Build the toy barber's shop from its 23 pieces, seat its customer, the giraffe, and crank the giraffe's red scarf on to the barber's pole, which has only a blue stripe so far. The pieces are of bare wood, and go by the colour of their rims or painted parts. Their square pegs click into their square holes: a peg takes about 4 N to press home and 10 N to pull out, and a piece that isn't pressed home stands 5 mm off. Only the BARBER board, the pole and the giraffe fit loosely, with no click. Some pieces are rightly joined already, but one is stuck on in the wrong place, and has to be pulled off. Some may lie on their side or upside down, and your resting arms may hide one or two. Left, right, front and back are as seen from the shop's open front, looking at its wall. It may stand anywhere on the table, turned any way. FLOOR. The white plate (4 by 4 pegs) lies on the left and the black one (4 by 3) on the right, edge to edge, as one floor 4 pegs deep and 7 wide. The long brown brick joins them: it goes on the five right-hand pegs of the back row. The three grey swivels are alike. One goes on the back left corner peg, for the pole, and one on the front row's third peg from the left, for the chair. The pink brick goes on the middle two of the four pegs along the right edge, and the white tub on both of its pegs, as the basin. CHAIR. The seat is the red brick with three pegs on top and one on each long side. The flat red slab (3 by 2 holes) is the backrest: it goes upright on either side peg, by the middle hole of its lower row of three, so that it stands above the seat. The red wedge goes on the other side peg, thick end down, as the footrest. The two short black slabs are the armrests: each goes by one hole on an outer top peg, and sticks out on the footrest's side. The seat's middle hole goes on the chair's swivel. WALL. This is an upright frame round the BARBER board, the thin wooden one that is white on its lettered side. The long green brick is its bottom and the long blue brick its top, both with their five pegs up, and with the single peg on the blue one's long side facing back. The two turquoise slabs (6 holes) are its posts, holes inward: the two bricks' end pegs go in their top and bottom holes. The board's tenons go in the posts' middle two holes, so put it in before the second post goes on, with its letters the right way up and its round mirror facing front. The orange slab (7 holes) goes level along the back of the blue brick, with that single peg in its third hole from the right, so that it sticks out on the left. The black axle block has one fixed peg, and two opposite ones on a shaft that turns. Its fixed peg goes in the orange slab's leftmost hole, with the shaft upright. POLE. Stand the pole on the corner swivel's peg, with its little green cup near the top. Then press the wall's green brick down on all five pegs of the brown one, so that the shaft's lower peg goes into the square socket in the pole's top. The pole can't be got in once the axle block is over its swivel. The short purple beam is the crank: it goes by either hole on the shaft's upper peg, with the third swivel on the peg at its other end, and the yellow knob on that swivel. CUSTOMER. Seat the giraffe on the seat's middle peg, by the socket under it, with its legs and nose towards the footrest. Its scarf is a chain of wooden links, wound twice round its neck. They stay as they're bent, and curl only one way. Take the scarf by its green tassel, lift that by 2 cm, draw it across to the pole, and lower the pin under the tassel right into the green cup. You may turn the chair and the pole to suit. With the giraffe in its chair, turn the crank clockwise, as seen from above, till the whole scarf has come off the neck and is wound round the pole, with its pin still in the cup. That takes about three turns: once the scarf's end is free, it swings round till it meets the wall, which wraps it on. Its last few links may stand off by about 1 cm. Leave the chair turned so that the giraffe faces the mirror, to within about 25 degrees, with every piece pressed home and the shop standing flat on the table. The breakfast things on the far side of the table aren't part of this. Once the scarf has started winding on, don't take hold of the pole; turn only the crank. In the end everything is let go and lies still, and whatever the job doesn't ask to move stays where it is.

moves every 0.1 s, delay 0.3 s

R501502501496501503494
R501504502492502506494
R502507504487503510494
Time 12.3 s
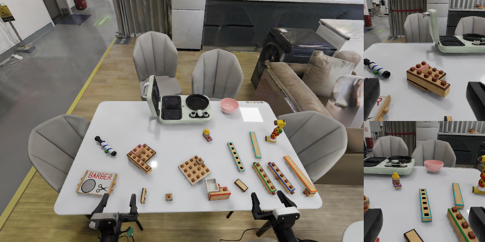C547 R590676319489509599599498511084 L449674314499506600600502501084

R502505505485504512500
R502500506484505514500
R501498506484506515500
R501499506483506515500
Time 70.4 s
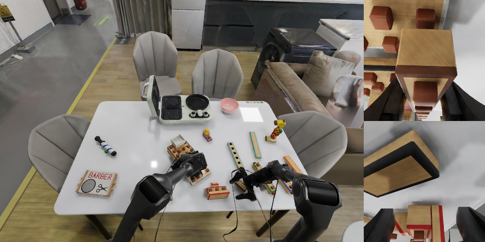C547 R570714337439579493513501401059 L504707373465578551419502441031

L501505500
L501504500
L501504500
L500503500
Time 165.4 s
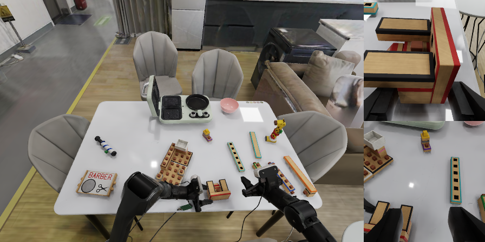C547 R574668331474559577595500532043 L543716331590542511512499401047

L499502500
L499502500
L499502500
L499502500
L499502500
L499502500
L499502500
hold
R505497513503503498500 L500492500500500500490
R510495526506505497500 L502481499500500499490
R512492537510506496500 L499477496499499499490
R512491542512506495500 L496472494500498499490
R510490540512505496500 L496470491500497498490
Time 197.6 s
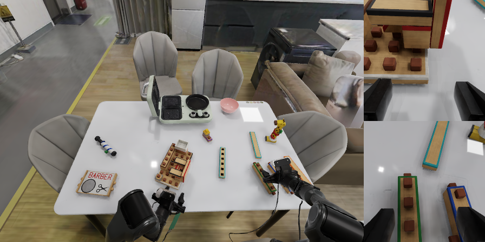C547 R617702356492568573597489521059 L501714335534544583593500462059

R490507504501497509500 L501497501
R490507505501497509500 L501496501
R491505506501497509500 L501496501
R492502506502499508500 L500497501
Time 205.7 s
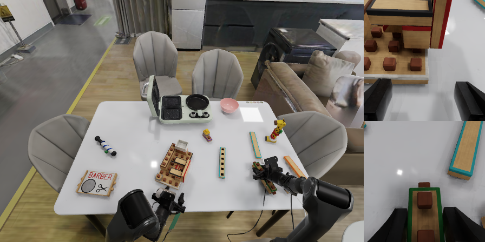C547 R609715367478567571596500529031 L501714335534544583593500462059

R505485513502494485490 L501497501
R504492516503492481490 L501496501
R503495518504490479490 L501497501
R503496519504489477490 L501497502
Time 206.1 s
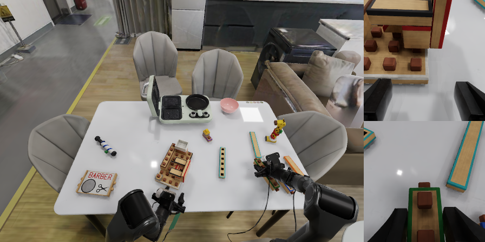C547 R609708368478567571594495534031 L501714335534544583593500462059

R503497520504489477490 L501496502
R504499520503490477490 L500497501
R503500520502490477490 L500497501
R502500519501490477490 L501496502
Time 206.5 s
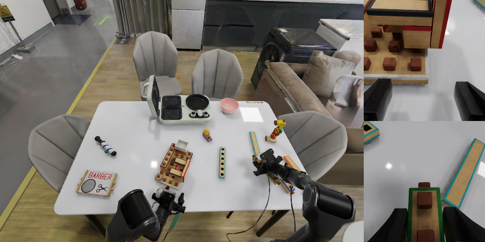C547 R607705373481567572585474546031 L501714335534544583593500462059

R502500519501490477490 L501496502
R501500519502490477490 L500497501
R501499518502490477490 L501497501
R500498518501490477490 L501496502
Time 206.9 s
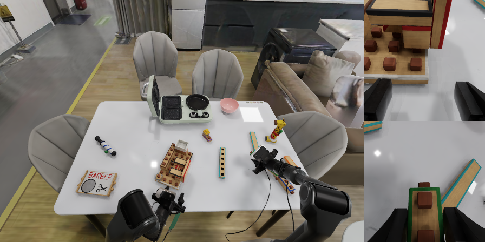C547 R606704378486567573568453556031 L501714335534544583593500462059

R499498517501490477490 L501496502
R498498517500490477490 L500497501
R498498516500489476490 L501497501
R497497516500489476490 L501497501
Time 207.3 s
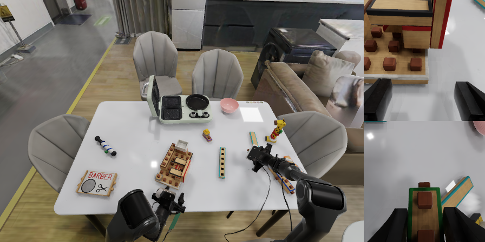C547 R604704383490567574546437563031 L501714335534544583593500462059

R496496516500489476490 L501497501
R495496515500489476490 L501496502
R495496514500490476490 L501496501
R495495514499489476490 L501497501
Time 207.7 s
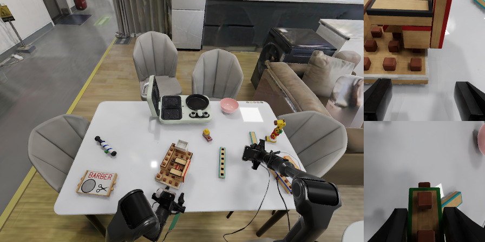C547 R601703388493567574520428567031 L501714335534544583593500462059

R495495513499489476490 L501497502
R494494513499489476490 L501497501
R493494512499488474490 L500497501
R493494512498488474490 L501497502
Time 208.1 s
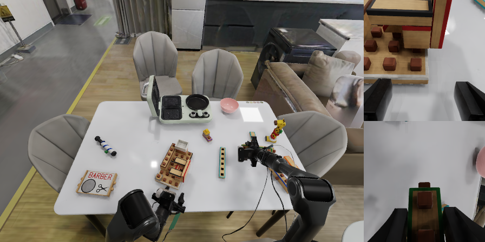C547 R597702392496567574493426567032 L501714335534544583593500462059

R494493511498488474490 L501497502
R494493510497489475490 L500497501
R492493509497489475490 L500497501
R490495507496488476490 L501496502
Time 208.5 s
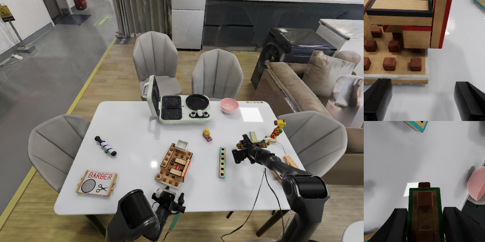C547 R591702395499567574465430563032 L501714335534544583593500462059

R488495506496488476490 L501496502
R486494505496487476490 L500497501
R486494505496487476490 L501497501
R485493504496486476490 L501497501
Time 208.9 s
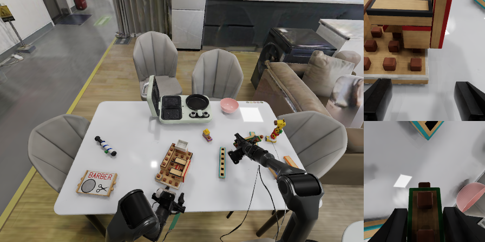C547 R587701398503568573441442557032 L501714335534544583593500462059

R485493503496486476490 L501496501
R485493502496486476490 L501496502
R485493501496486476490 L500497502
R485493500495485476490 L500497501
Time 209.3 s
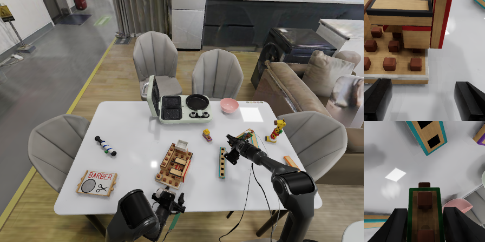C547 R580700399505570571421459546032 L501714335534544583593500462059

R486493499495486477490 L501496501
R492493499497490482490 L501496501
R494495499497492485490 L501497502
R497497499498494486490 L501497502
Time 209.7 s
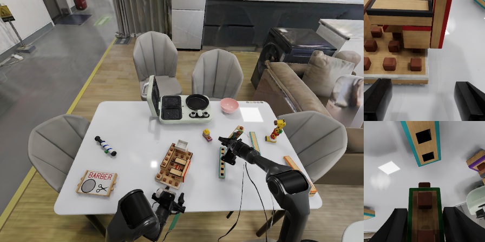C547 R572700399507572570406480529032 L501714335534544583593500462059

R497497499498494486490 L501496501
R499496500498496488490 L501497501
R501497501499496489490 L501497501
R503498501500497490490 L501496502
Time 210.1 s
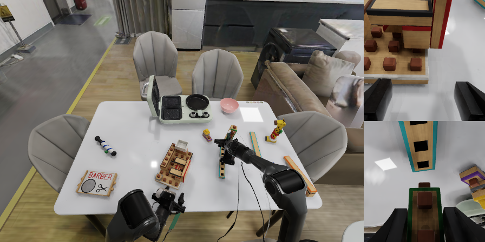C547 R569701398507573568403489522032 L501714335534544583593500462059

R504500500500498491490 L501497502
R504499500500498491490 L501497501
R504497500500499492490 L501496501
R505495500500500493490 L501496502
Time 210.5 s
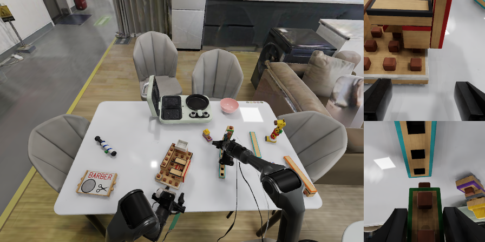C547 R567703398508573568402494518032 L501714335534544583593500462059

R505494500501500493490 L501497501
R506493500501500493490 L500497501
R506493500501500493490 L501496502
R506494500500500495490 L501496501
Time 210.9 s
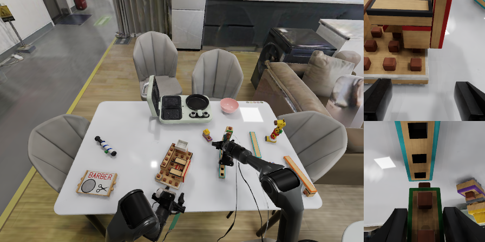C547 R567704398508573567402495517032 L501714335534544583593500462059

R505494500500501497490 L500497501
R503494501 L500497501
R501495501 L501496502
R500496500 L501497502
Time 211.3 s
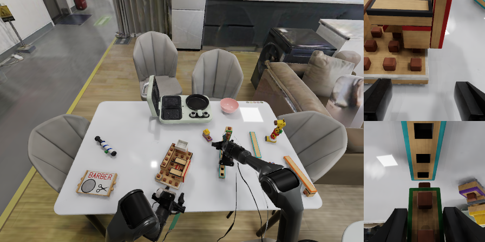C547 R567704398511573567401500516032 L501714335534544583593500462059

R500497500 L500497501
R500498500 L501497501
L501497501
L501497501
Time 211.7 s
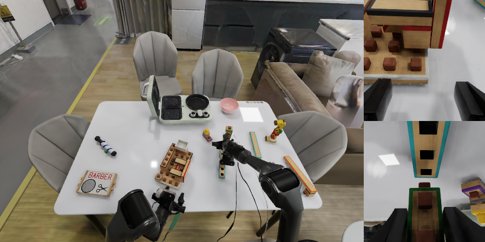C547 R568703398512573568401501516031 L501714335534544583593500462059

L501497501
L500497501
L501497501
L501496502
L501496502
L501497501
L500497501
L501496502
L501496502
L501497501
L500497501
R499502500 L500497501
R499503499499501502490 L501497502
R499505499 L501496502
R499507499 L500497501
R499508500 L501497501
R500509500 L501496501
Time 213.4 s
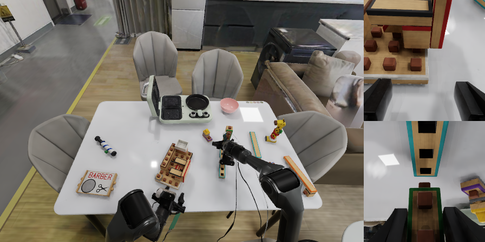C547 R568703398512573567401500517031 L501714335534544583593500462059

R500511500 L501496502
R500514500 L500497501
R500514499 L501497501
R500513498 L501497501
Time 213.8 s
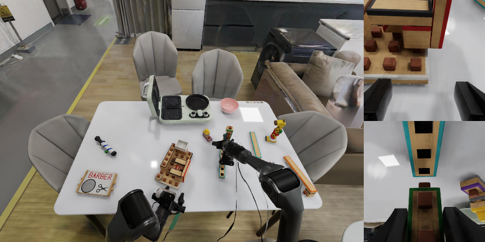C547 R567703398511573568402498518031 L501714335534544583593500462059

R500512498 L501497502
R500511498 L501496501
R500511498 L501497501
R500511498 L501497501
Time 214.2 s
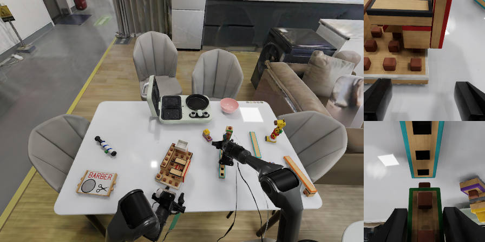C547 R567704398511572568402498518031 L501714335534544583593500462059

R500509498 L501496502
R501505499 L501496502
L501497501
L500497501
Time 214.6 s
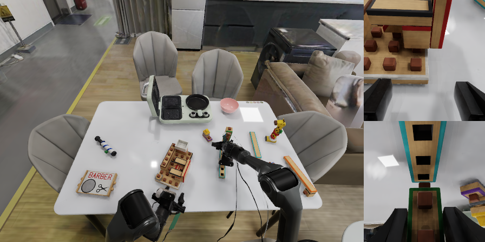C547 R567705398511573567402499518031 L501714335534544583593500462059

L501496502
L501496502
L500497501
L500497501
L501496502
L501497501
L500497501
L501497501
L501497501
L500497501
L501497501
L501497502
L501497502
L501496501
L501496501
R500502500 L500497502
R500503500 L501497501
R500504500 L501496501
R500504500 L501496502
R500504499 L500497501
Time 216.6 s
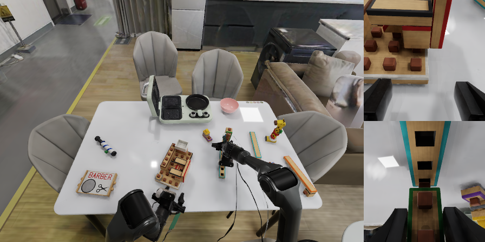C547 R568706398511573567401499517031 L501714335534544583593500462059

R500505499 L500497501
R500506499 L501496502
R501508499 L501497501
R501507499 L500497501
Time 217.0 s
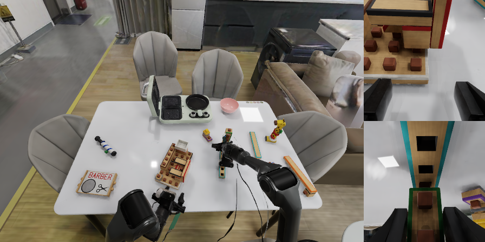C547 R568707398511573567401499517031 L501714335534544583593500462059

R500504499 L501497502
R500502499 L501497501
R500502499 L501496501
R500502499 L501496501
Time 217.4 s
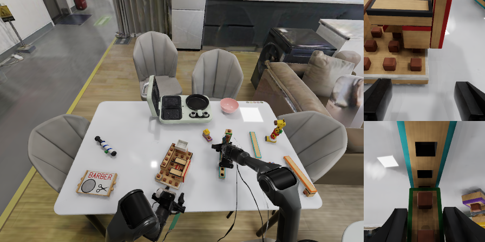C547 R568709398511573567401499517031 L501714335534544583593500462059

R500503499 L501497502
R500503499 L501497501
R500502499 L500497501
R500502499 L500497502
R500502499 L501496502
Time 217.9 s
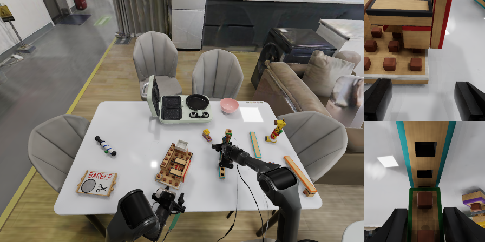C547 R568709398511573567402499517031 L501714335534544583593500462059

R500502499 L501496502
L501497501
L501497501
L501496502
L501497501
L500497501
L501497501
L501497501
L501496501
L501497502
L501497501
L501496502
L501496502
L500497501
L500497501
R501507499498500500490 L501497501
R501514498497500499490 L501496502
R502520495495500499490 L501496501
R503525491494501499490 L500497501
R503524491494501499490 L500497501
R503525490494501499490 L501497501
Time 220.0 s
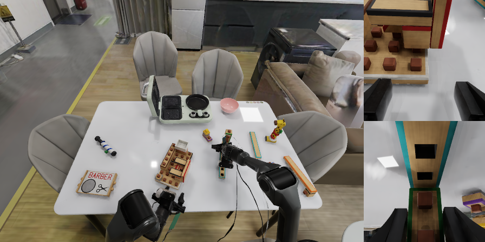C547 R568710398511574567401499517031 L501714335534544583593500462059

R503525490494501499490 L501497501
R503525490494501499490 L501496501
R502511496497501500490 L501496502
R499497502501500501490 L501497501
R499498502 L500497501
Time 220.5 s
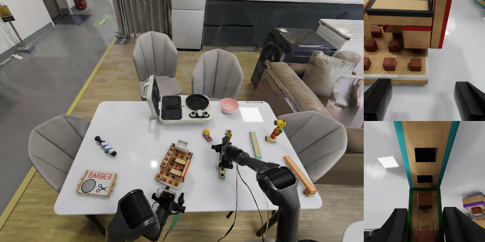C547 R568710398511573567401499517031 L501714335534544583593500462059

L501496501
L501496502
L500497502
L500497501
L501496502
L501497502
L501497501
L500497501
L501497501
L501496502
L500497501
L501497501
L501497502
L501497501
L500496502
L501496502
L501497501
L501497501
L501496502
L501497501
L501497501
L501497502
L500497501
L501496501
R500499500500500500514 L501497501
R501498501501500500513 L500497501
R501497501501500500509 L501496501
R502492501 L501496502
R501484495 L498491500498500498490
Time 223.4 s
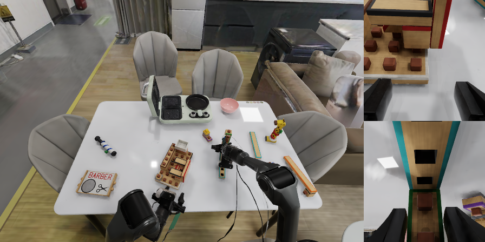C547 R567712398510574566401499517043 L501714335534544583593500462059

R500478489 L495485499495500497490
R498470481 L490481497490500498486
R495463476 L485490492483501502490
R495465476502499498500 L480506492477502507489
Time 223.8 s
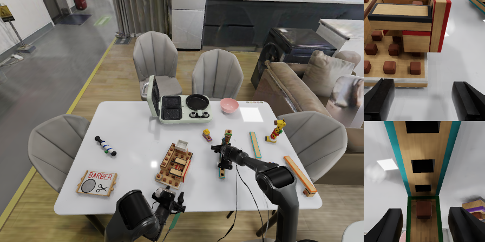C547 R567711397510575566402498518043 L501708336535539585593496463050

R497469477 L477517494474502511493
R499478484 L474524502472501514500
R501486491500500497500 L473528506471501516500
R502490495500499497500 L480528500475503514500
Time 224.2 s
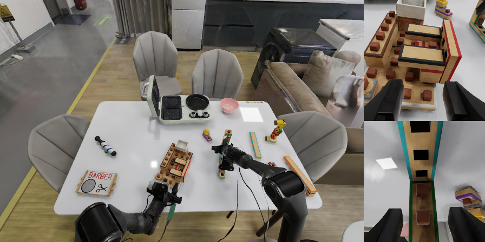C547 R566704391509574567402496517043 L495699339534542584594490467036

R501492496 L477526496475503513500
R501491497 L471523496474503513500
R501490498 L472521494475502512500
R501493498 L468519490474502511500
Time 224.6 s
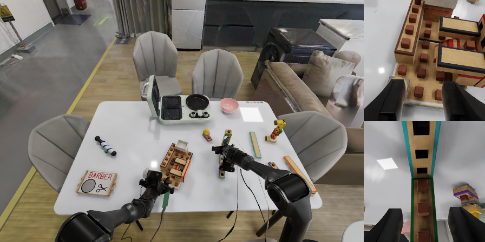C547 R566701388509574566402497517043 L485700345525557578596494474034

R501496498 L465517486473502511500
L463516484473502510500
L462514478473502509500
L461512474472501508500
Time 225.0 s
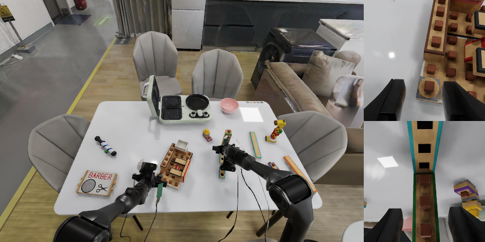C547 R566699388510573567401498517043 L473701351515570570598500479034

L462510471472501507500
L462508466471501506500
L462507462471500505500
L463505459471500504500
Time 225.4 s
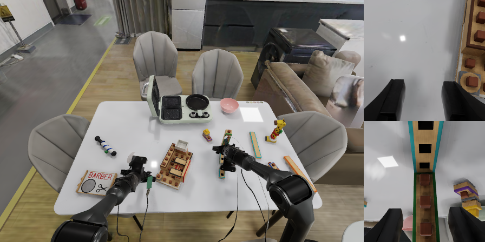C547 R566699388510573567401499517043 L460700352508578562598504482034

L464506456469500503500
L465507453468499502500
L471508453469499500500
L471514452467499499500
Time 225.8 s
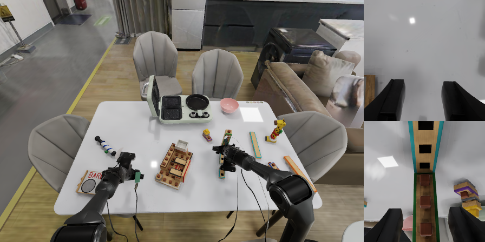C547 R566699388510573567401499517043 L446697350500586551599509486034

L473518452465499497500
L478519453466499496500
L485520453468499494500
L492520455470500493500
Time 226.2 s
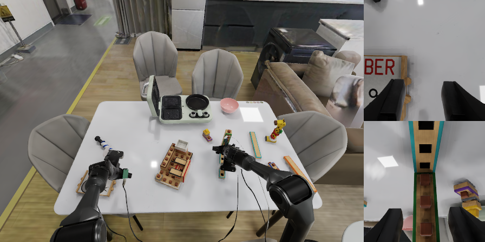C547 R566699388510573567401499516043 L432695346494592539599511490034

L497519456472500493500
L500516457473500493500
L503514457475500493500
L506513458476500492500
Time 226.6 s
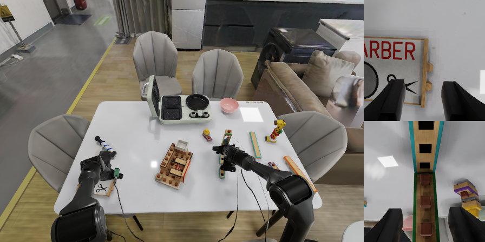C547 R566699388510573567401499516043 L423699343492596526599510491034

L508514458476501492500
L509514458477501492500
L510514458477501492500
L511512459478501492500
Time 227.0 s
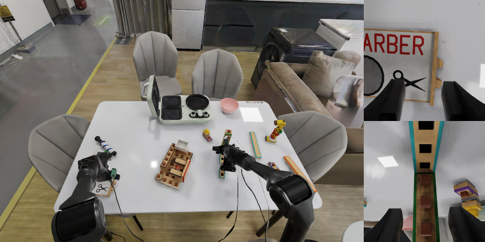C547 R566699388510573567401499516043 L419702342492597521599510492034

L512509459478501492500
L513507460479501492500
L514506461480501492500
L515506461480501492500
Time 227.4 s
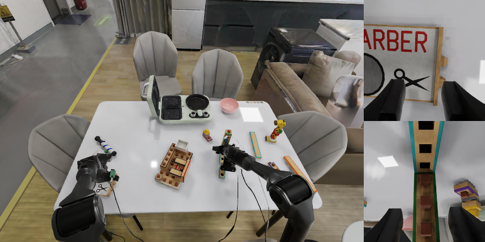C547 R566699388510573567401499516043 L418704341492598518599509492034

L515506461480500492500
L515505462480500492500
L514504465482500492500
L513503468484500493500
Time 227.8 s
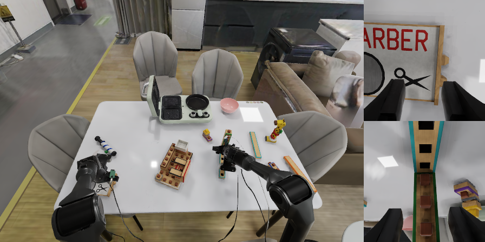C547 R566699388510573567401499516043 L418704340493598517599509491034

L512503472486500494500
L511503476488500495500
L509502480490500496500
L508501484492500496500
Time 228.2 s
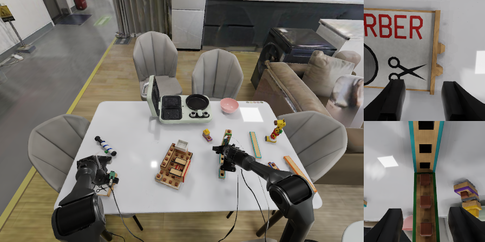C547 R566699388510573567401499516043 L419705337495599511599506491034

L506501487493500497500
L504501491495500498500
L502500495
L501500498
